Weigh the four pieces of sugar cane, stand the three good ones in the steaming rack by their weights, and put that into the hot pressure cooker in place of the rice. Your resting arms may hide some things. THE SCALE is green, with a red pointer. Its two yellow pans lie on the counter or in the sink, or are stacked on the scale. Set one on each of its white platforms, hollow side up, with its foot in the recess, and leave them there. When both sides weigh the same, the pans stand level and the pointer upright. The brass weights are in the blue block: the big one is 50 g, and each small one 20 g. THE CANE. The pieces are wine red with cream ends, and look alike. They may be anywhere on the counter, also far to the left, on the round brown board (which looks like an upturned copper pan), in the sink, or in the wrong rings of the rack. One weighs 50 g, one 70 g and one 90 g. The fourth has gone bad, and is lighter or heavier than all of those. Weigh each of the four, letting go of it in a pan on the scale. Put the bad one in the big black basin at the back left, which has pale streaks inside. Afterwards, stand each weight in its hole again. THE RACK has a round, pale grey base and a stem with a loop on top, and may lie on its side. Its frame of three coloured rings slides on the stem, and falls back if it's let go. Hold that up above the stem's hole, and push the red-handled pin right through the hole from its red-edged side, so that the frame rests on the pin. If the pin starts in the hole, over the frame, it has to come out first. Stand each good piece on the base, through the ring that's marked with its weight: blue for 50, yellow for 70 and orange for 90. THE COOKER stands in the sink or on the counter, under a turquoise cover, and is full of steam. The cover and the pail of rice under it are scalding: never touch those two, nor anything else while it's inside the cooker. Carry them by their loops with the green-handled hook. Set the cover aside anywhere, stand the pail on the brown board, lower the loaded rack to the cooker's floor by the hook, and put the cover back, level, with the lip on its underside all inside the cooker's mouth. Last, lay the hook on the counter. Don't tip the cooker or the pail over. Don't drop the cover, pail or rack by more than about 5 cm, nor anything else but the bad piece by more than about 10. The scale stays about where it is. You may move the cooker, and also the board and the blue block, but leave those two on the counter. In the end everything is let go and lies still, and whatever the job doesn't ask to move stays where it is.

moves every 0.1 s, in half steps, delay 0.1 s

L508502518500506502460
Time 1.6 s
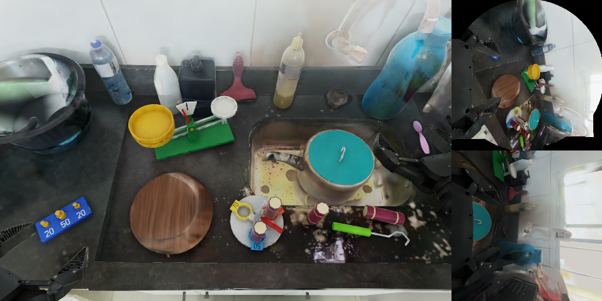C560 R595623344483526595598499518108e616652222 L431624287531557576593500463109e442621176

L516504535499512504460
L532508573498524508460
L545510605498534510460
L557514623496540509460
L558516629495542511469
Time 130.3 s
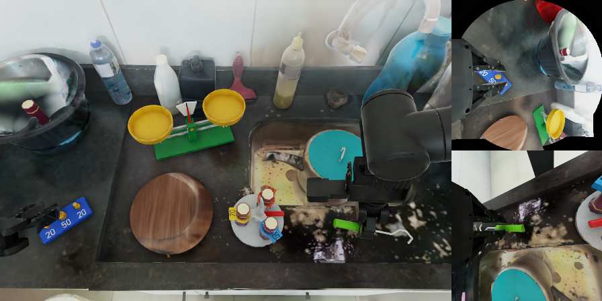C560 R583667299524596485521511597019e619555291 L398655308502576564600500496032e419602192

R425434566551520535490
R422438561552522541490
R423440556552520541490
R424442550550520541490
R425446546550518541490
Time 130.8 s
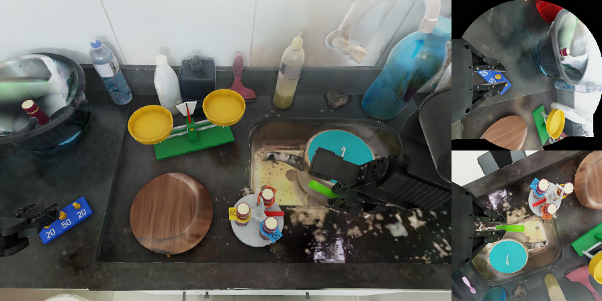C560 R563651316491595529540477588018e631546281 L398655308502576564600500496032e419602192

R428450542548520540490e546554497
R430454537547520542490e530570513
R426458536547518542490
R429462532546518540490
R427464532544518541490
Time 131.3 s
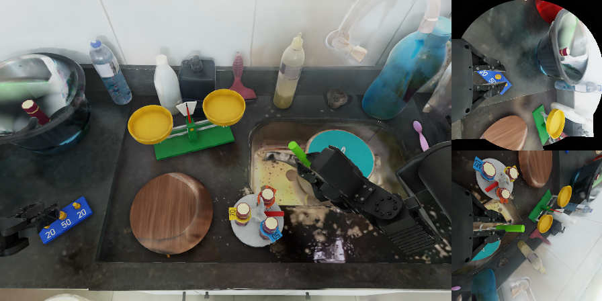C560 R544635331471560574568458560018e637559283 L398655308502576564600500496032e419602192

R426468534544518541490
R437470540542522539490e429614547
R445474542540524540490e424622535
R477476544535530543490
R508482543527536541490
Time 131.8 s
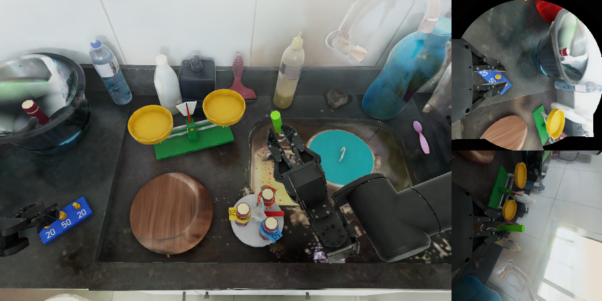C560 R528620342474509596591469528018e624586291 L398655308502576564600500496032e419602192

R583508540508548543490e516730397
R630526533494548542490e525672387
R646542516482540531490
R641536503478532524490
R640530501479528520490
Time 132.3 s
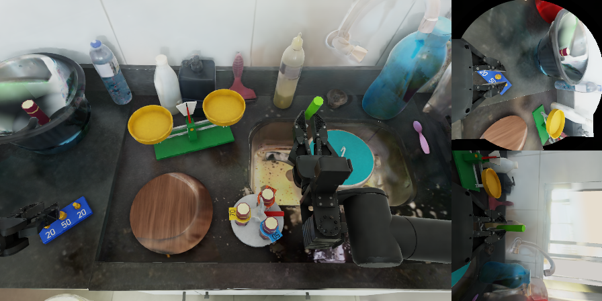C560 R551621350507502600600498493018e629626271 L398655308502576564600500496032e419602192

R640530499479526520490
R641530497479526518490e545524422
R641528497479528518490e540520425
R624542499482526516490
R611548500486522515490
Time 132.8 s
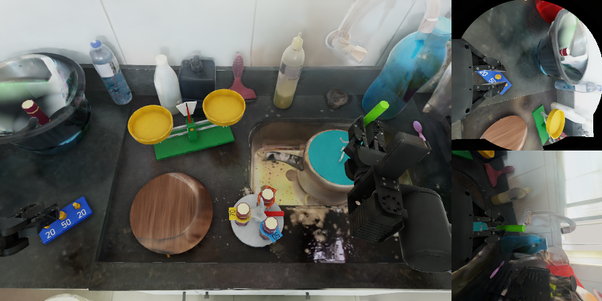C560 R585628349527524593595511469019e640633253 L398655308502576564600500496032e419602192

R564568501490512508490e505522446
R524578504496506501490e478542447
R499578498493502502490
R496556499
R498526501e482518481
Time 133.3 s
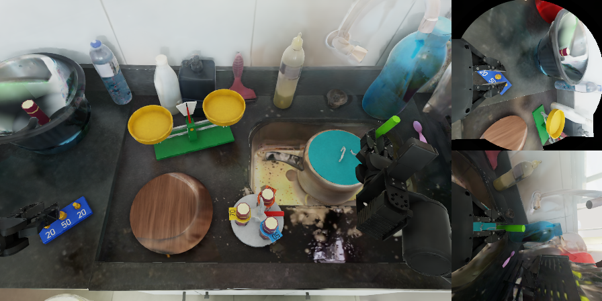C560 R596643350533530589591514461018e641637243 L398655308502576564600500496032e419602192

R499512498e487514487
R500504498
hold
hold
R493502502
R485504505
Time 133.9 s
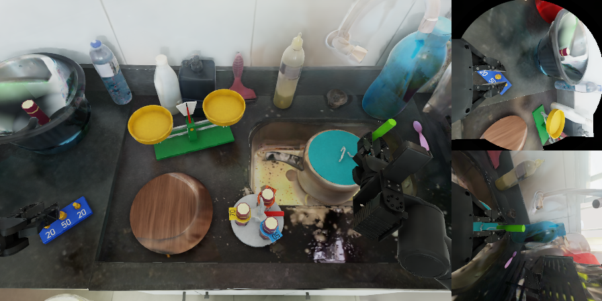C560 R595646350533531589591514461018e638639241 L398655308502576564600500496032e419602192

R478502507e464524497
R475498510e455528498
R477496509
R480490507
R488480505
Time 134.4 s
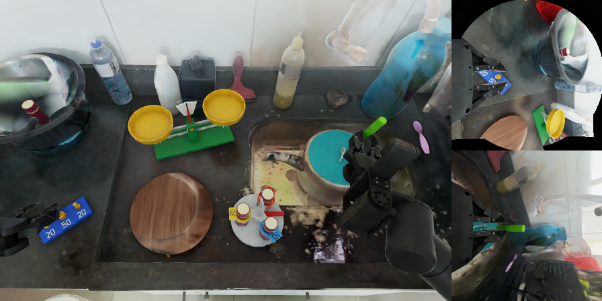C560 R590646352533531589591514461018e631644241 L398655308502576564600500496032e419602192

R493478502e469516493
R498476501e466520488
R502480499
R502472500
R500466502e473512502
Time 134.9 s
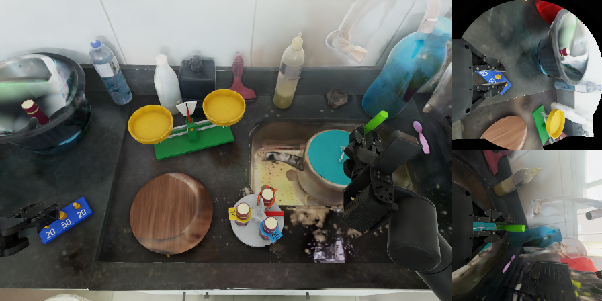C560 R589641352533532589591513461018e626646241 L398655308502576564600500496032e419602192

R500464502e464516496
R502472500
R502484500
R500490502e490504500
R500494502
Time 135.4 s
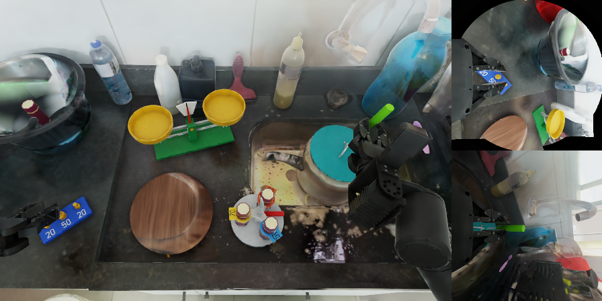C560 R589635353533531589591513461018e622648241 L398655308502576564600500496032e419602192

hold
hold
hold
hold
hold
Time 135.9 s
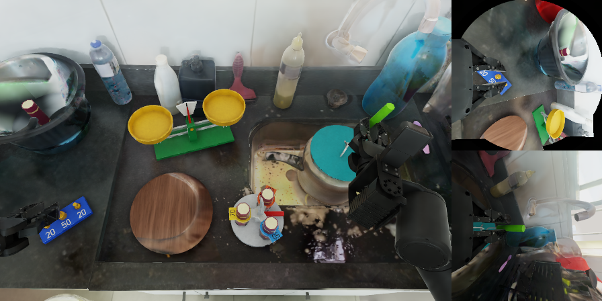C560 R589635353533531589591514461018e621648241 L398655308502576564600500496032e419602192

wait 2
R500494498
R499486498
R495482485501490504490
R492478473501478506490e515504462
R494484455499470506490e536500437
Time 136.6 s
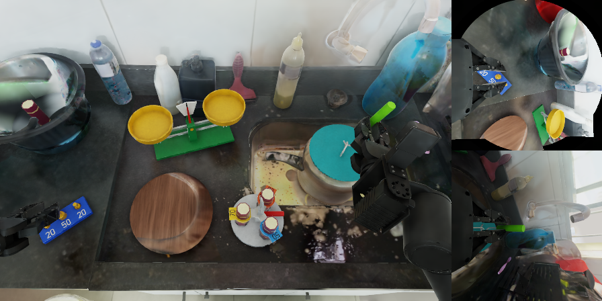C560 R588632351527531591593516467018e624647239 L398655308502576564600500496032e419602192

R493490445498464508490
R495492437498458508490
R493492433498456508490
R497490434501456506490
R497494434499456506490
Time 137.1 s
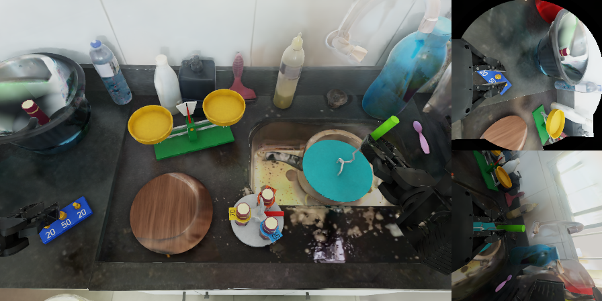C560 R582628336486532594597525506018e641640221 L398655308502576564600500496032e419602192

R497498434497456505490
R497496434496456507490
R500496438497462505490
R503498445497466503490
R500502457499472506490
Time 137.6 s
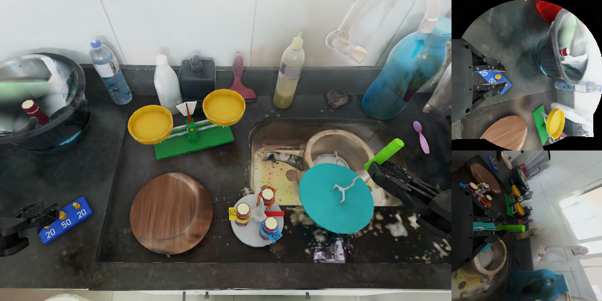C560 R578625319446531579584532545018e654623199 L398655308502576564600500496032e419602192

R505506470499480504490
R503524480498488501490
R504538491498494501490
R501546496
R500548498
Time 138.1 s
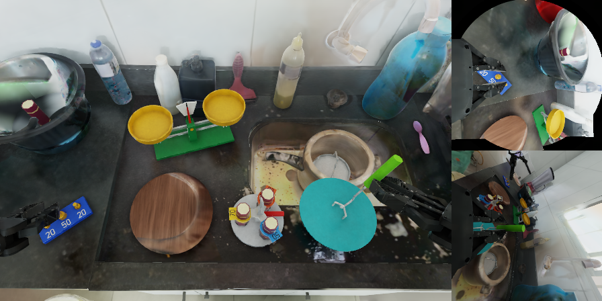C560 R578630313435530570575534556018e653620191 L398655308502576564600500496032e419602192

R499538498
R497528497
R498522500
R498522500
R498524500
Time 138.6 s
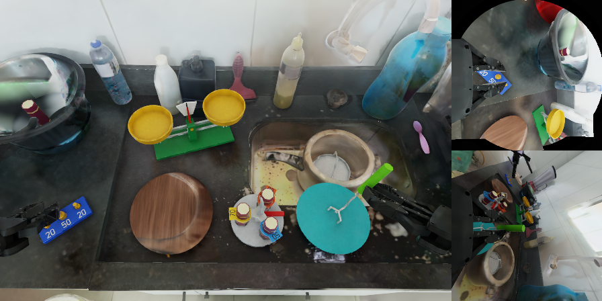C560 R577637313434530569575534556018e650621189 L398655308502576564600500496032e419602192

R500526498
R505524503
R511522507
R518516512
R522510518
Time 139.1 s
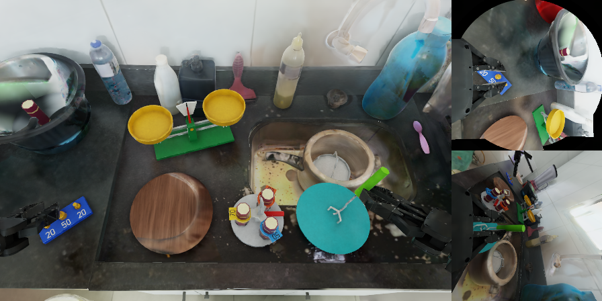C560 R579643313434530569575535556018e650622188 L398655308502576564600500496032e419602192

R521504517
R517498514
R508498508
R503500503
hold
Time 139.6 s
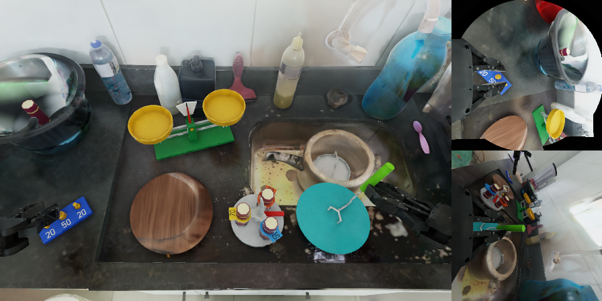C560 R583643316434529569575535556018e651622190 L398655308502576564600500496032e419602192

hold
R501484502
R503466503
R510456519503508495490
R516456535504516493490
R522476563505532489490
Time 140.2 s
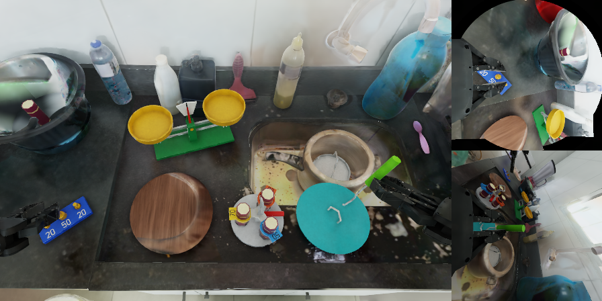C560 R584638319438531572578534552018e651623193 L398655308502576564600500496032e419602192

R532498590509548481490
R527522603509554480490
R526534613509560481490
R515548602506552485490
R503554589505542487490
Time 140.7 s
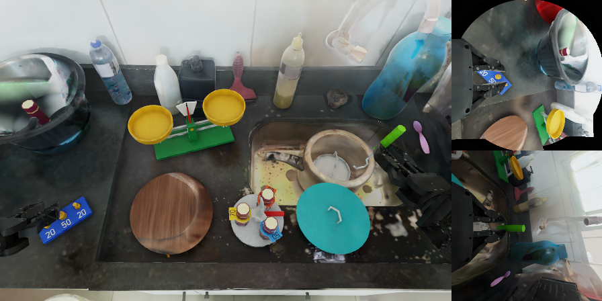C560 R597643343487533593599514508018e644636210 L398655308502576564600500496032e419602192

R493570554504524493490
R480582524502508500490
R486576505e468516486
R488562497e477512486
R495530497
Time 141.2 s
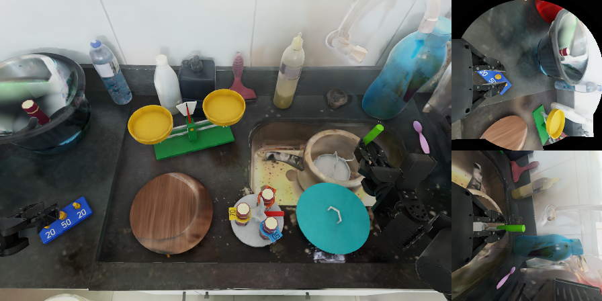C560 R596659354504530595599510493018e632646218 L398655308502576564600500496032e419602192

R497514497
hold
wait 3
R492502500
R484502500
R475498500
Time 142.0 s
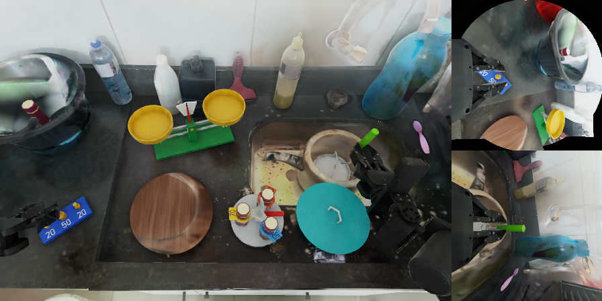C560 R594662353504531595599510492018e630647217 L398655308502576564600500496032e419602192

R473496502
R473492502
R475488502
R483482502
R491478502
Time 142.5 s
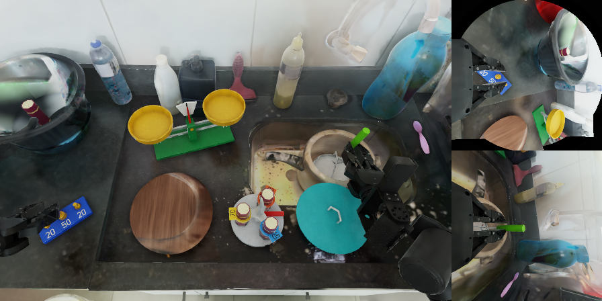C560 R588660353504531595599510492018e627648219 L398655308502576564600500496032e419602192

R498474501
R501474502
R503468503
R503464503
R501462502
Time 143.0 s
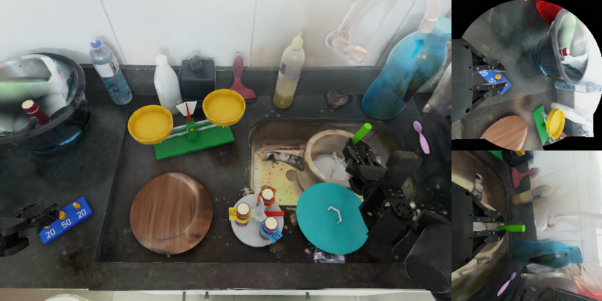C560 R588655353504532595599510493018e627648221 L398655308502576564600500496032e419602192

R503462503
R503476503
R503486505
R501492502
R501492502
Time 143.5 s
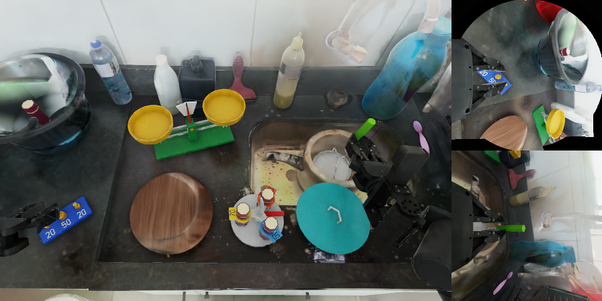C560 R588651353504532595599510493018e627648223 L398655308502576564600500496032e419602192

R501494502
R501492502
R502494500
R502496500
hold
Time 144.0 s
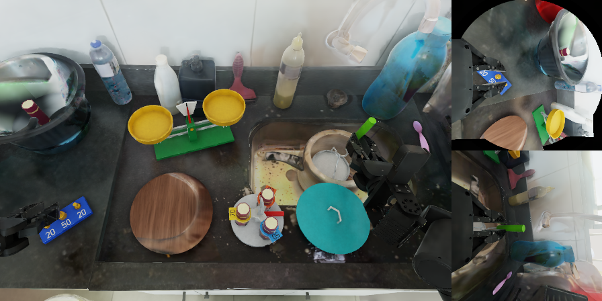C560 R588650353504531595599510493018e627648223 L398655308502576564600500496032e419602192

hold
hold
hold
hold
hold
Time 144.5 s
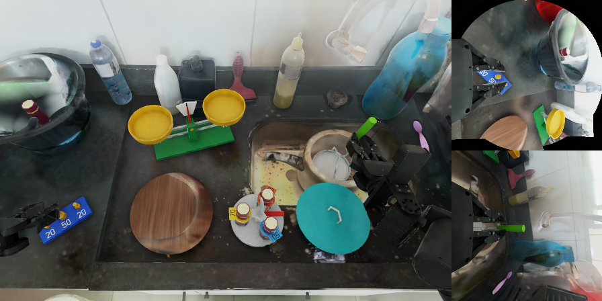C560 R588650354504531595599510492018e627648223 L398655308502576564600500496032e419602192

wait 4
R500492500
R500486500
R500466502
R500452502
R501432504
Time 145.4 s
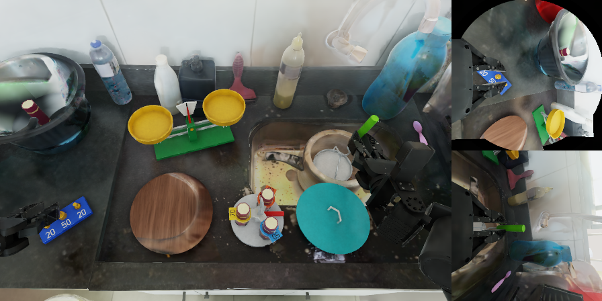C560 R588646353504532595599510492018e627648225 L398655308502576564600500496032e419602192

R501424502
R501416504
R501416504
R501416504
R503416505
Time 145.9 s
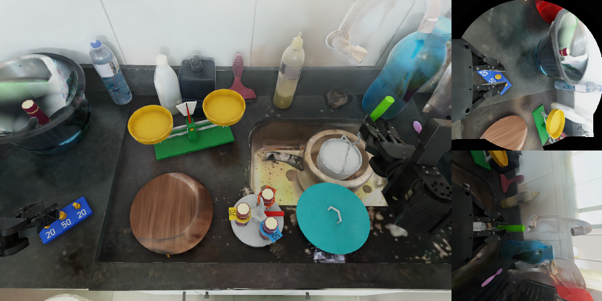C560 R588629353504533594599509492018e624648236 L398655308502576564600500496032e419602192

R497420503502498500490
R489420502
R468430496502490500490e501474564
R445440491504484501490e521468557
R434448484502480499490
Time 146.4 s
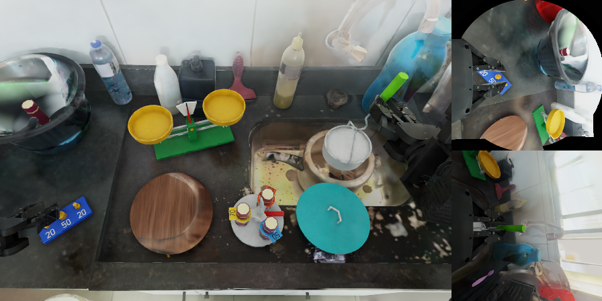C560 R583611352499532595599510497018e619644253 L398655308502576564600500496032e419602192

R419448479500476498490
R421442479502478499490e516456561
R417442478502476499490e555432563
R421446477503476497490
R423446477503478497490
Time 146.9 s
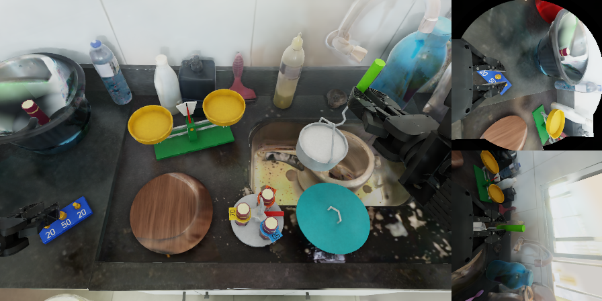C560 R563598346480532593598511518018e625633267 L398655308502576564600500496032e419602192

R419448477500476498490e529420558
R419450477503476497490e507428555
R415456476503476497490
R412462473502474499490
R410468472502474500490e481452539
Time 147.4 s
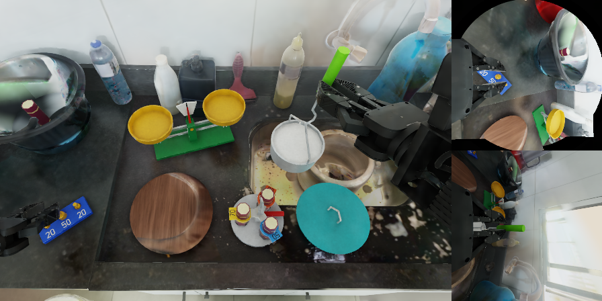C560 R542586339461532586592510538018e628617280 L398655308502576564600500496032e419602192

R406476471500474498490e485446536
R410484472501474496490
R406488471502472499490
R405500469500472500490
R407508469500474500490e471478518
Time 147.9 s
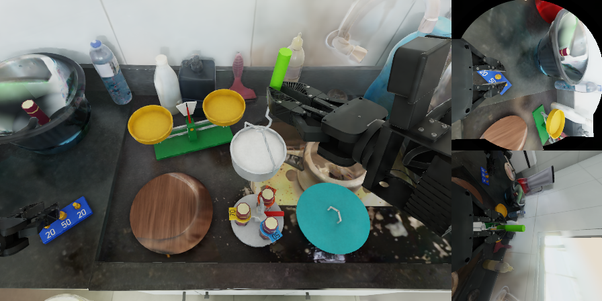C560 R518582331441531574580510559018e620609288 L398655308502576564600500496032e419602192

R407516469500474498490e476480515
R412522473500474498490
R410530472500474498490
R412534473500476498490
R411540468499474498490
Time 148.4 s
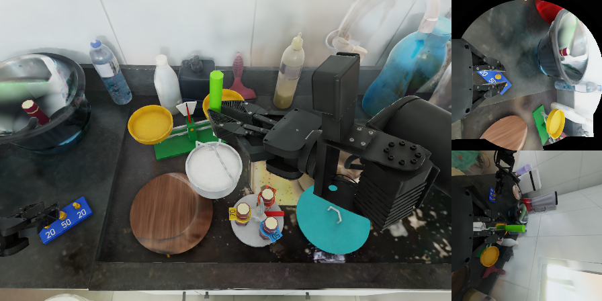C560 R495586324425531558564509577018e611607291 L398655308502576564600500496032e419602192

R413542469498474500490
R414544471498476500490e472496506
R415544469499476498490e473488508
R427538476500480498490
R435532478500482498490
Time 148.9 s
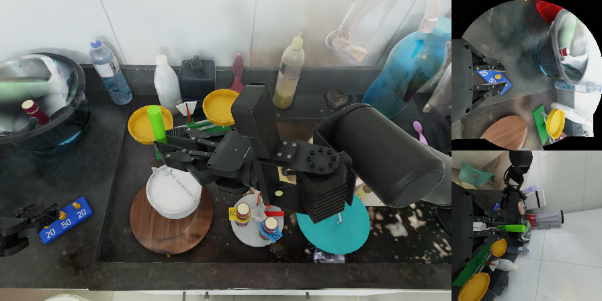C560 R473596316414531540545510589018e603608292 L398655308502576564600500496032e419602192

R458540486500488498490
R475546492500494500490e504502499
R491552496e515504497
R500554502
R500540500
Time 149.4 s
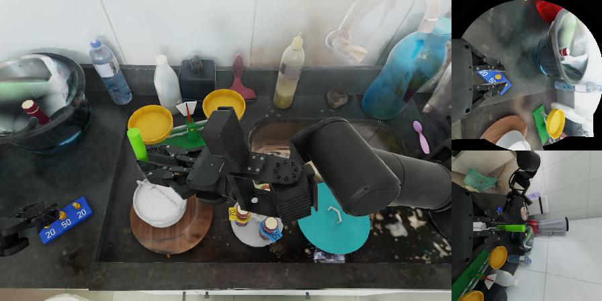C560 R465606314411531534538509592018e601609292 L398655308502576564600500496032e419602192

R499532498
R499526498
R499526496e508498500
R500526498e510494502
R502530500
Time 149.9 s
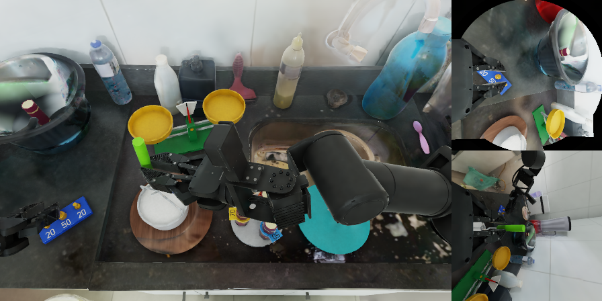C560 R465612313411530534538510592018e603611290 L398655308502576564600500496032e419602192

R506526510
R508524516
R510518525
R512516528
R510510525
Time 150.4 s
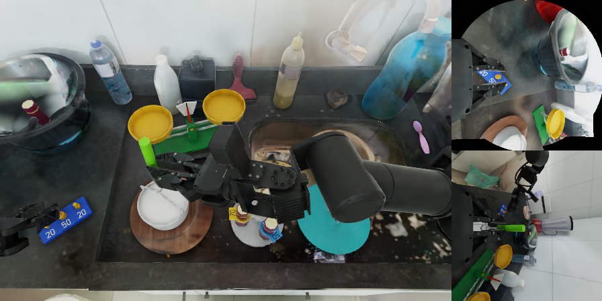C560 R466616317411531533537510592018e606611290 L398655308502576564600500496032e419602192

R509504523
R505502514e505486505
R502504507e503488505
R500508500
R500508500
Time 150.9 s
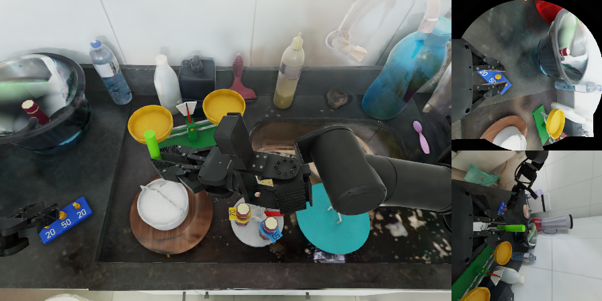C560 R468616320411530533538510592018e608609291 L398655308502576564600500496032e419602192

R502508500
R500506500
R500506500
hold
hold
hold
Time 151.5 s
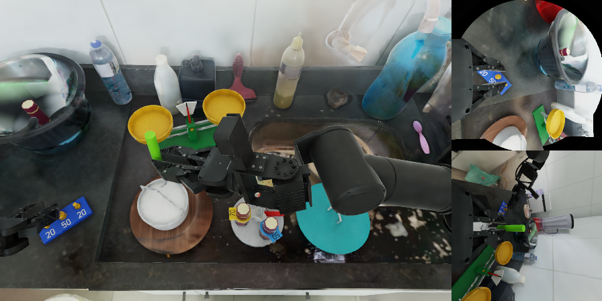C560 R468617320411531533538510592018e608609291 L398655308502576564600500496032e419602192

hold
R500482502
R501464502
R523452506500504502490
R545454502497510503490
R588478501494520507490
R619500493491526510490
